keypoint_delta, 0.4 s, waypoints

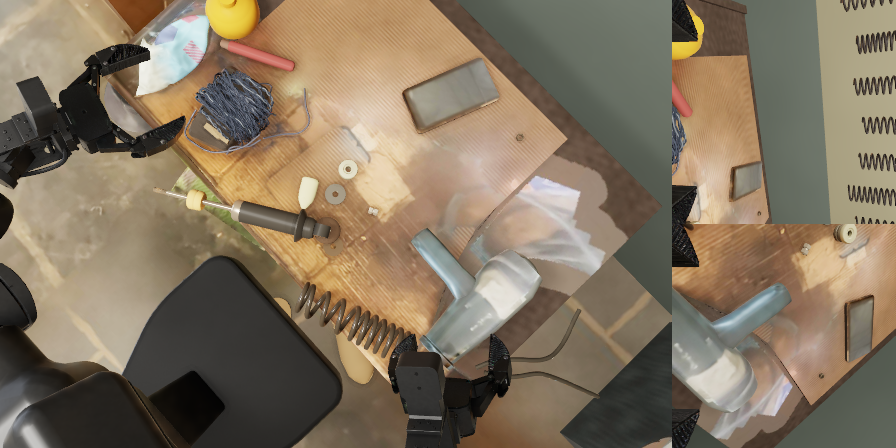R 166 895 -73, 27 74 61, 93 -37 3, 105. L -237 873 289, 84 27 47, 48 1 -88, 105. Camera 1061, 0 100 10, 100 0 0

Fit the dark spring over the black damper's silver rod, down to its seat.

R468519542473532393442546511
